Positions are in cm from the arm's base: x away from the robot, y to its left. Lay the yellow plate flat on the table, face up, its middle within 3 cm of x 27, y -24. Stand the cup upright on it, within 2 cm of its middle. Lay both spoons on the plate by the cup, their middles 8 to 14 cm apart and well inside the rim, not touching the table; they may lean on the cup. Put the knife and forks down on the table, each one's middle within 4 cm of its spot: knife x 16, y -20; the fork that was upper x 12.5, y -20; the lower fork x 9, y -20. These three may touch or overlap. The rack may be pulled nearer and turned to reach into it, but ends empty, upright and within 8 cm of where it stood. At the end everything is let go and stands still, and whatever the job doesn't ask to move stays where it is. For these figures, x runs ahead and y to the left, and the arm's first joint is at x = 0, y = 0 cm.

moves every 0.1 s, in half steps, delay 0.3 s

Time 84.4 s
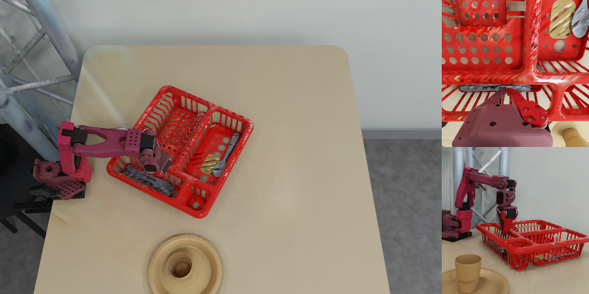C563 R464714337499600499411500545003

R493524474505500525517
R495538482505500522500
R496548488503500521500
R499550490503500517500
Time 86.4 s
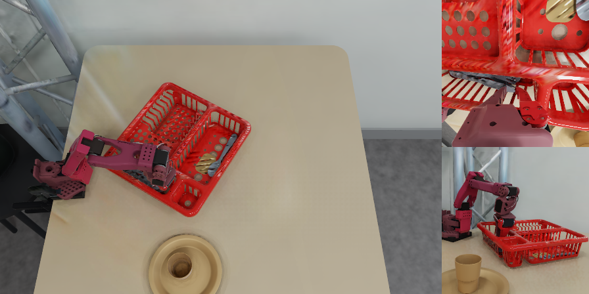C563 R462717332481598502415483550013

R479476510498502496500
R481476511499502494500
R485474509499502490488
R483472508498502489488
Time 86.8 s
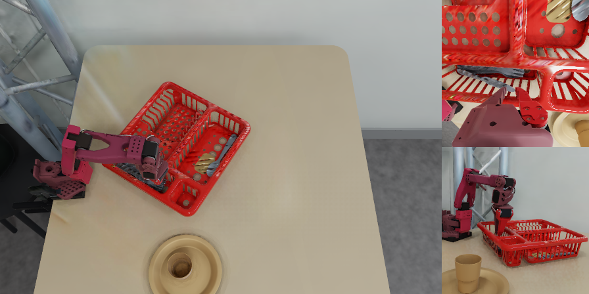C563 R459711334487599501416489552013

R479474510498502489495
R477476513499500487500
R486486507
R494498501
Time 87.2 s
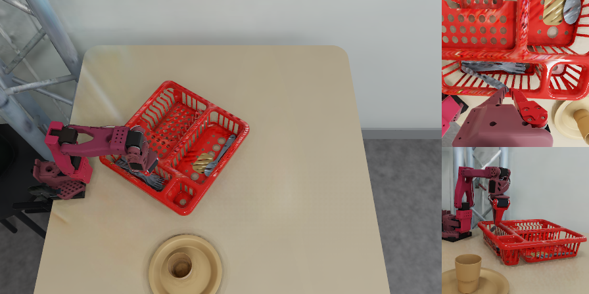C563 R456705336497600499416498554000

R496504499
R496502499
hold
hold
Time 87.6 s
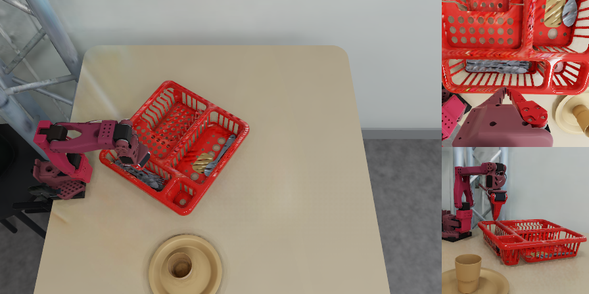C563 R455703337501600499415501553000

R513528494500504500500
R528552487499506497500
R518542490
R515550491501502506500
R528564487500502500500
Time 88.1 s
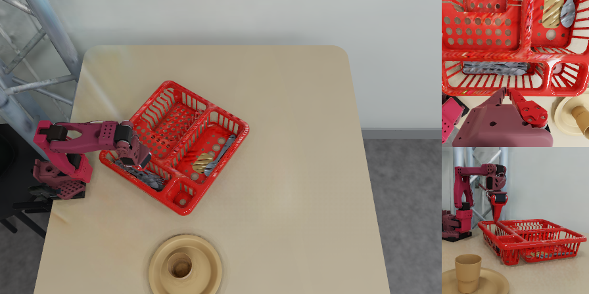C563 R458707336506600499416506554000

R514554490501502506500
R515536484501502506500
R530532477499500502500
R534524474499496502500
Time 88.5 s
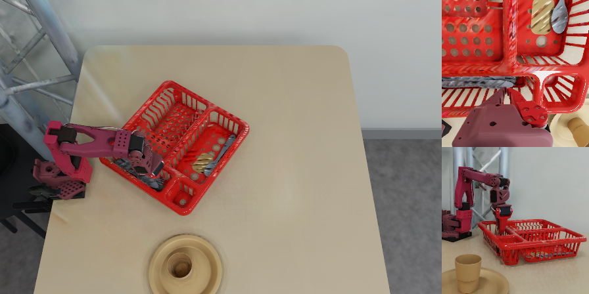C563 R463716335506600498416506555000

R530512477499490504500
R531508478499488504500
R530508479499488504500
R518510483499492504500
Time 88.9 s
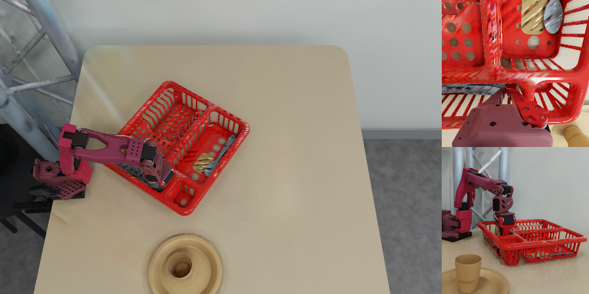C563 R470718331507600498414507550000

R493496500
R470482516502500501500
R480486513
R498492503
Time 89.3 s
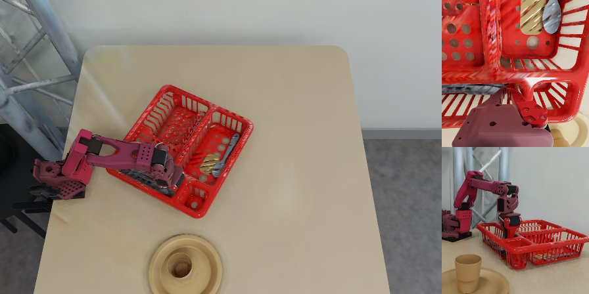C563 R473718330506600498411507545000

hold
hold
R491500503501500510514
R478498505503500521514
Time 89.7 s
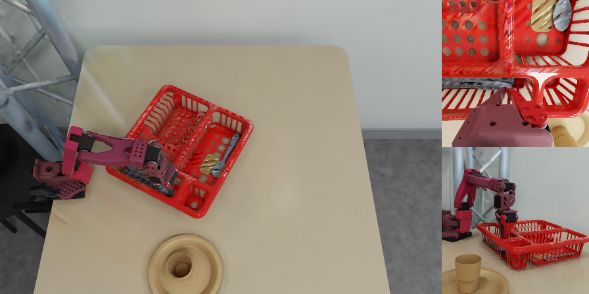C563 R469716331505600498411506545000

R472496506505500529535
R470496506504502531527
R479522503503500528516
R491542499503498524500
R495546497503498521500
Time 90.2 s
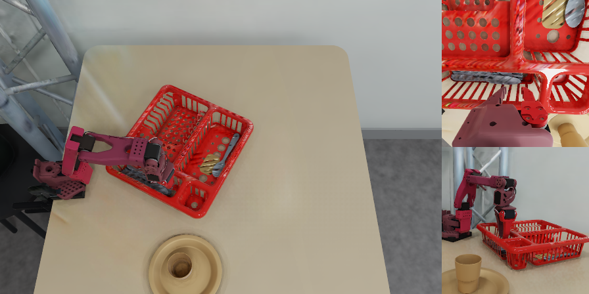C563 R464713332490599500411491546034

R497540498503498514500
R501526496501502506489
R503514492501506503489
R501510498499506502490
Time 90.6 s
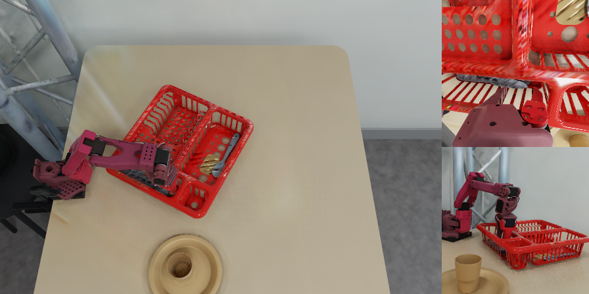C563 R463720332478598502413479545036

R495510504499504504495
R489500502499504504494
R486490503499504504495
R488484504498506503489
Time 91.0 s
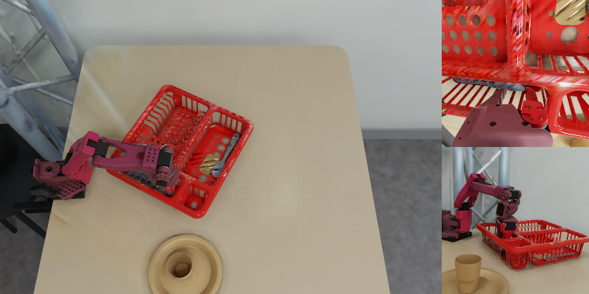C563 R464720332480598502414481547026

R492480504497506498491
R488478507498502499494
R486478507499502497500
R485474509498502496500
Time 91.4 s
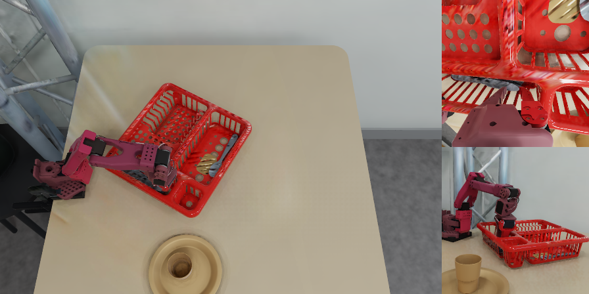C563 R462718333480598502416482551014

R485474509499502494500
R485474509498502492500
R483474508498502492500
R485470509498502489488
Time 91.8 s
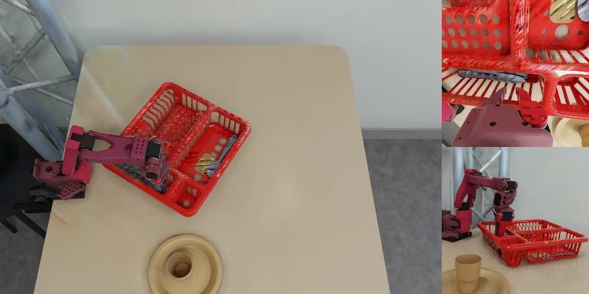C563 R459713334484599501416486552013

R485470509497504486488
R483470511498502484495
R480472513498500484500
R487484508498500492500
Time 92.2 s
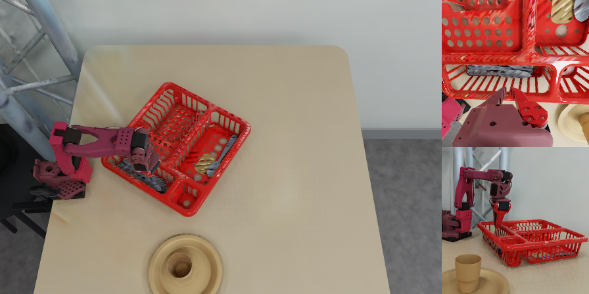C563 R456707336493600500417494555000

R496496502
hold
hold
R505506492501500506514
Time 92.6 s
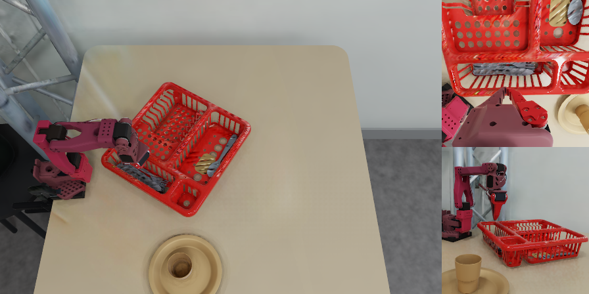C563 R454703338500600499416501555000

R514512483502498508511
R523528479502496516526
R526544474503496521518
R523556479504496527511
R520562484504500527500
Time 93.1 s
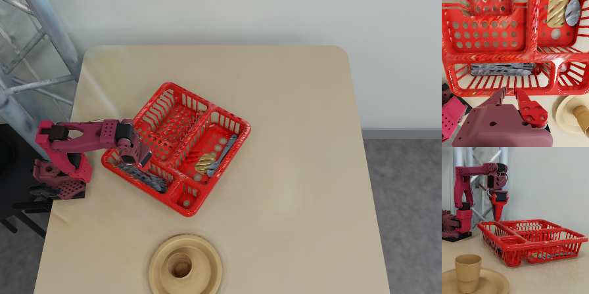C563 R457705336497600499416498554017

R512558489503500521500
R507550490502500516500
R500544493502500511500
R497540493501500506500
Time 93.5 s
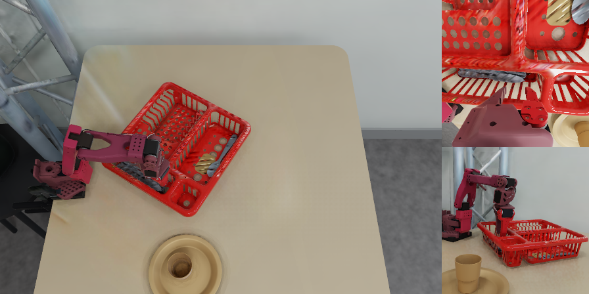C563 R461715334482598501416484552028

R499528494501502503492
R500520493501502503492
R496512499501502503494
R488508507499504504500
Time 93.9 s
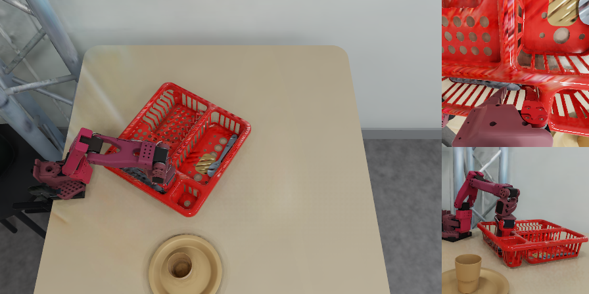C563 R462720333480598501416483551026

R481500507498506506500
R478490507498506506500
R482480510497504501500
R483476511497504501500
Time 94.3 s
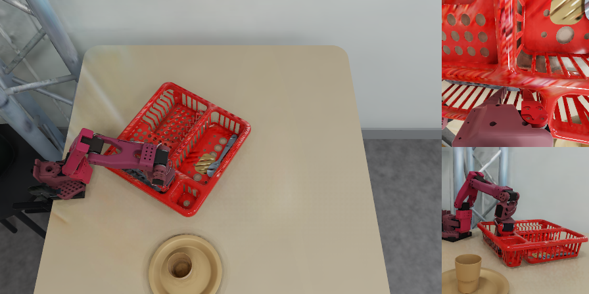C563 R460722334477597502418480554020

R482474512497504501500
R481474511
R480472513497502501500
R480472513497504501500
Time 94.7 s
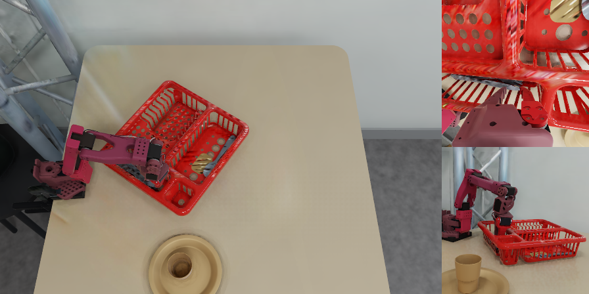C563 R457717335479598501420482557020

R478474515498504496500
R477472516498504489500
R481472514498504484481
R486474507499506483481
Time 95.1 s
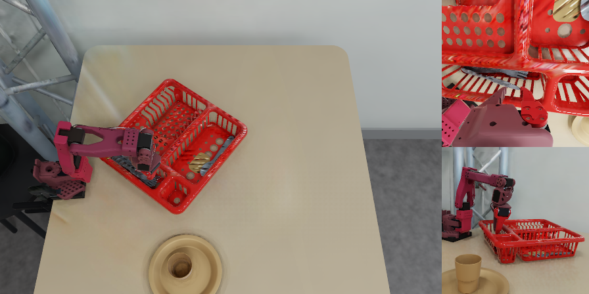C563 R453711338481598500421485560020

R483478511498504484490
R485476512500502481500
R490486508500500488500
R496496502
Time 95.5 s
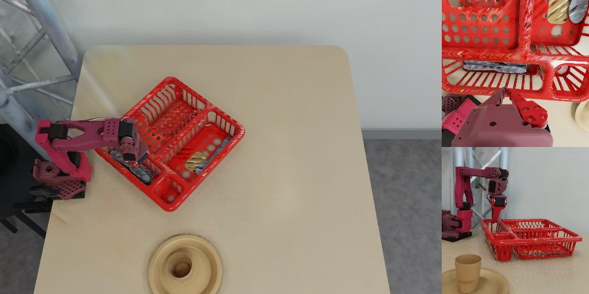C563 R450705341493600499422496563000

hold
hold
hold
R514524493499500497500
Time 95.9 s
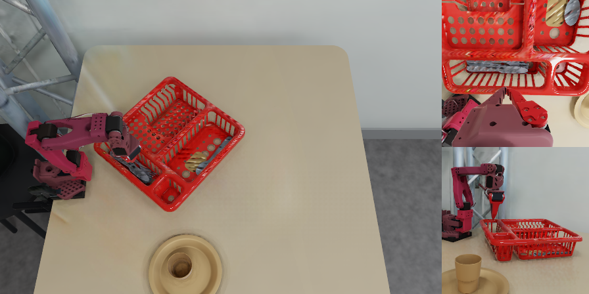C563 R449704342499600499422500563000

R529550485500500493500
R520540487
R517546485501502503500
R528562483499502497500
R517554485
R518534480499500504500
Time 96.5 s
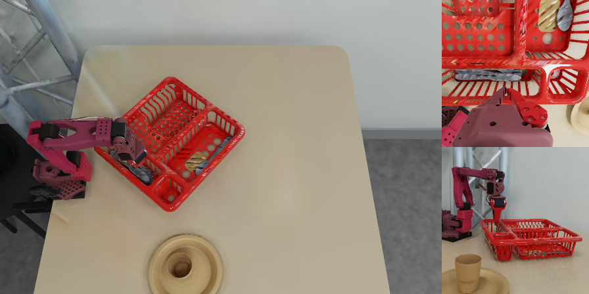C563 R455710341508600499423507563000

R530526472500498500500
R531518470499494502500
R529510474499492504500
R532506473499490504500
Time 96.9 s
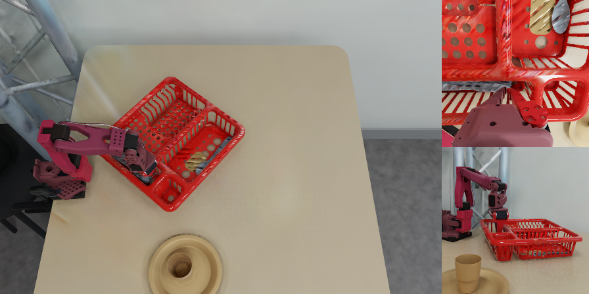C563 R459718337507600499422507563000

R532508473499486504500
R534508474499486502500
R533508476499488502500
R524500482499488504500
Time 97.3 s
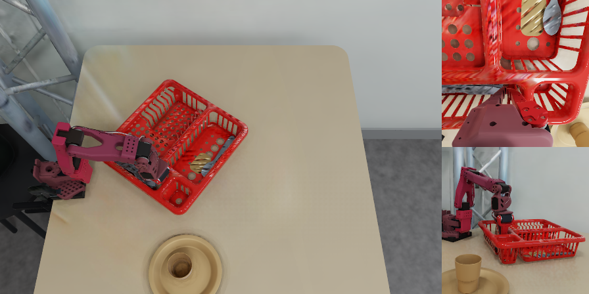C563 R468718333509600498416509553000

R517494485499490504500
R493472500499496504514
R470454514501500506508
R468444515501500503518
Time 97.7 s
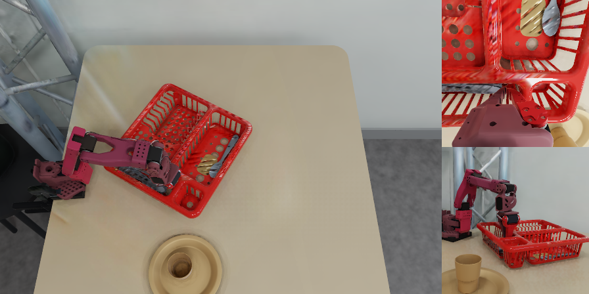C563 R472716331507600498411507545001

R471448515501500503512
R485472509501500503509
R499490502
hold
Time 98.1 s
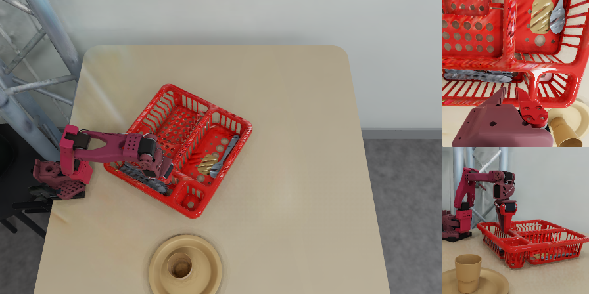C563 R465706333502600499411502545019

hold
hold
R499516494500504507509
R493532488502508518509
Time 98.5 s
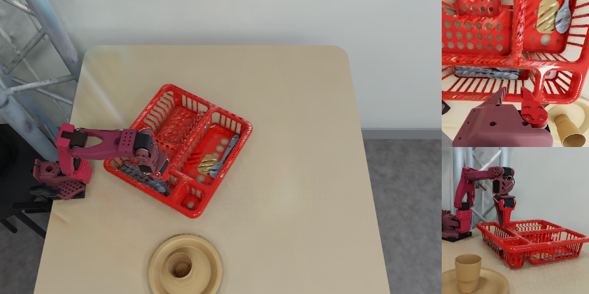C563 R464706333501600499411502545021

R490544486503508524506
R488556490505508529500
R492556490504504527500
R498554492505500522500
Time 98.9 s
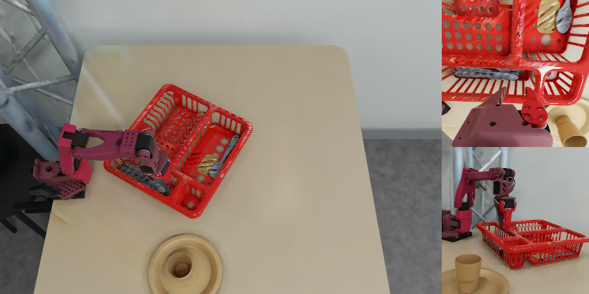C563 R464709333495600500411496546029

R501548491502500518500
R498544492503502514500
R497530493500502507492
R500518493501502503492
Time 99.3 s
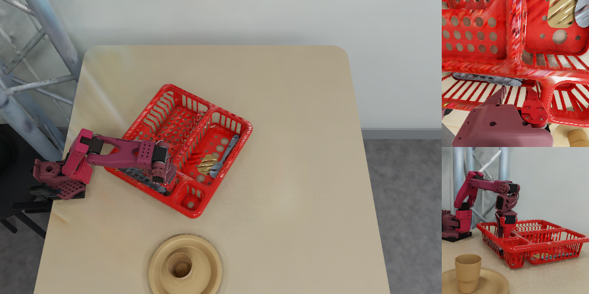C563 R464719332480598502414482547029

R496510499499504502494
R491508506499506502500
R486498507498506503500
R484486506499506502500
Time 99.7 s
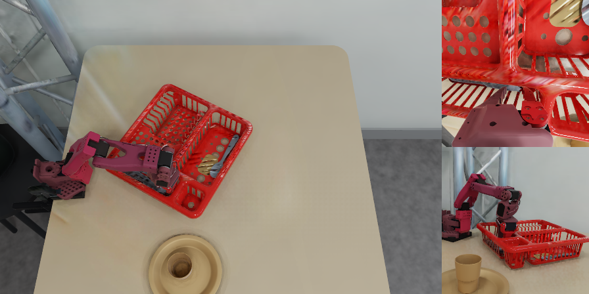C563 R464721332480598502414482547022

R482480510499504502500
R479478510499504502500
R479476510499506502500
R478474512498504503500
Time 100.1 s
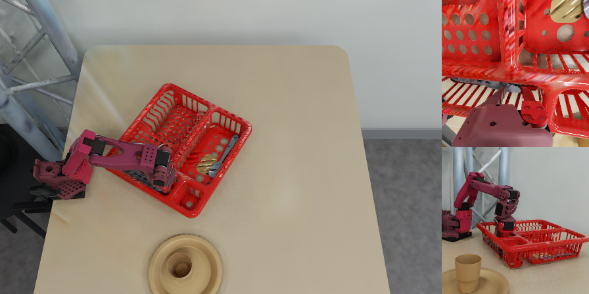C563 R461720333479598502416481552022

R477474513498504499500
R477474513496504495500
R477472516497504493500
R476472515498504489500
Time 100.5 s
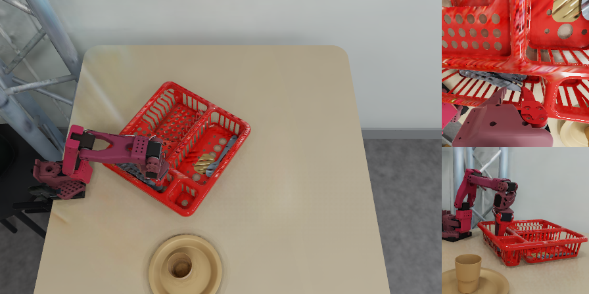C563 R457714335480598501418483555022

R473472516498502489500
R472472517498502484500
R472474520499502483500
R472476520500502481500
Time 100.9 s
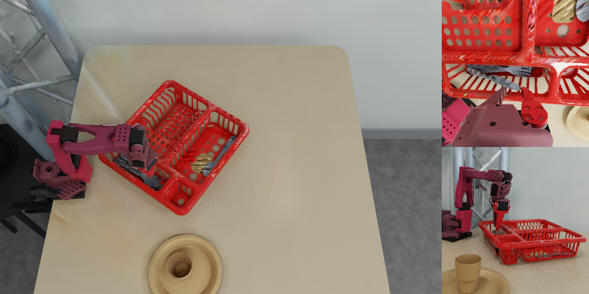C563 R453707338490599499419492558022

R468478520503502478500
R467478521503500473500
R481490511503500485500
R493500503
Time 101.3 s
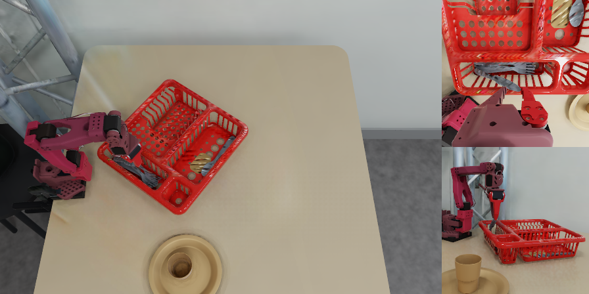C563 R448701343506600500420505560022

hold
hold
hold
R500498500500500500480
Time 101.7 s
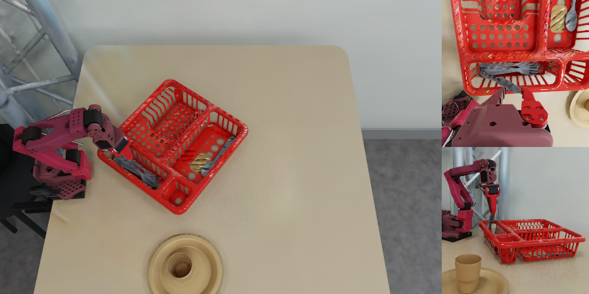C563 R445699344513599501421510560021

R502496501501500496480
R497486501501494484490
R496476499501490472492
R493476496501494469493
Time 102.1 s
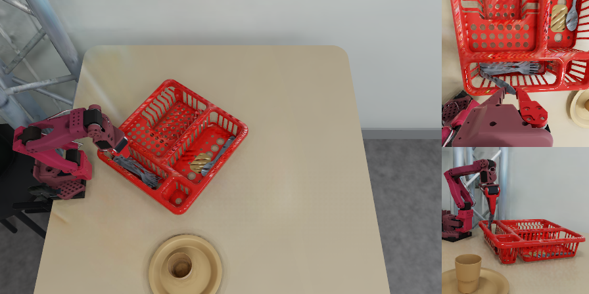C563 R445699344516599501421512560009

R490482489501498472495
R493480486498498470500
R494476487498496467500
R497470483494498465500
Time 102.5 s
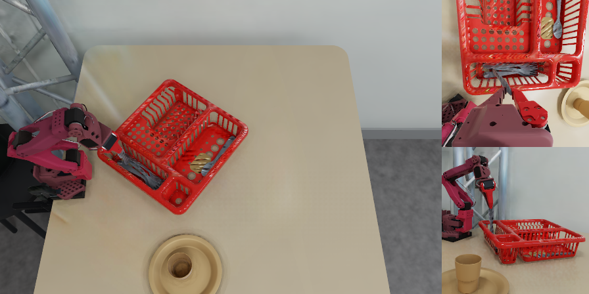C563 R443694344533594504422525557004

R498466482491498466499
R499466480489500469499
R500466478487500472499
R500470481487500480499
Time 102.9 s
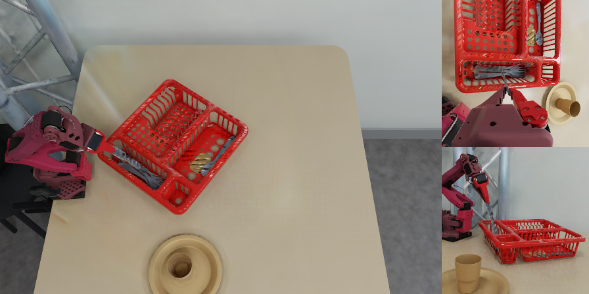C563 R442689341555584502429545553003

R500472486489502483499
R501482491495502489499
R501490496
R501494496
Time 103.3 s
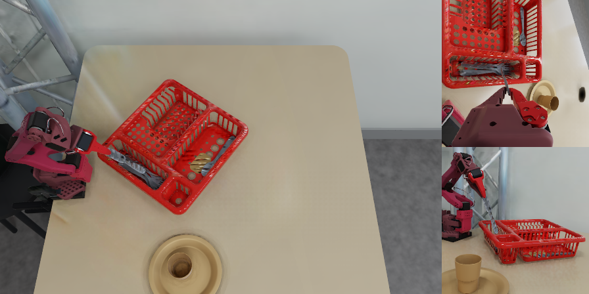C563 R442684338566575496435559549003

R501496496
R502494497
R502494497
hold
hold
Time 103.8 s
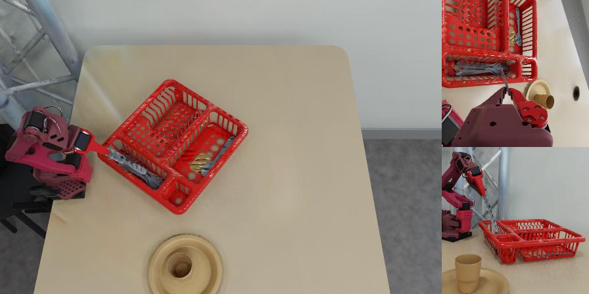C563 R442683338567574495437560549003

hold
hold
R510480492489498498499
R518462483482496495499
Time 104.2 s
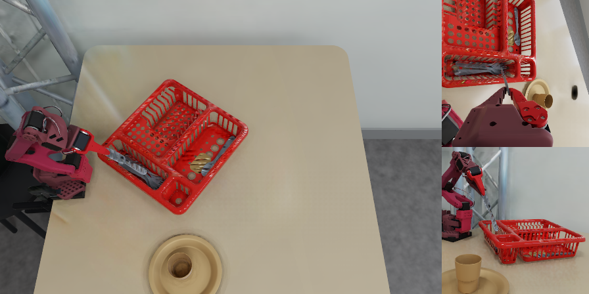C563 R442683338567574495437560549003

R522476474474494502499
R522494467468492508499
R518506466468492512499
R515514467470490516499
R513518466472490517499
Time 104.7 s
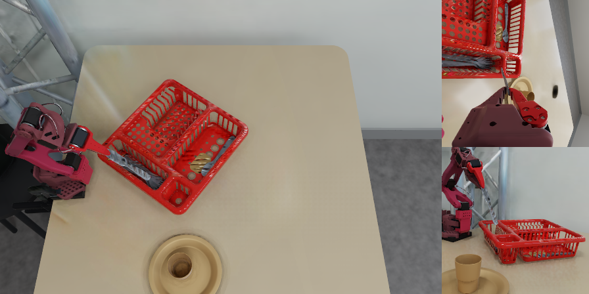C563 R445676333571569485438572532003

R511518464472490517499
R509524465472490520499
R506528466474490521499
R501530465474490521499
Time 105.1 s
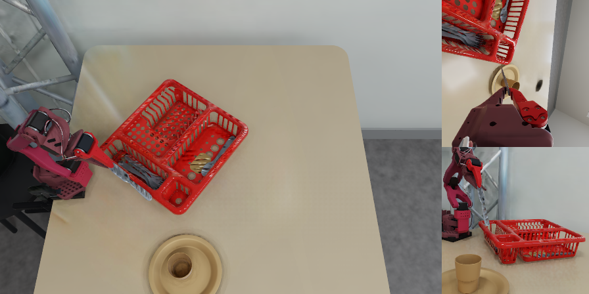C563 R447676325569567473432573507003

R498530463474490521499
R498534463476490522499
R497538465477490523499
R498540467478488526499
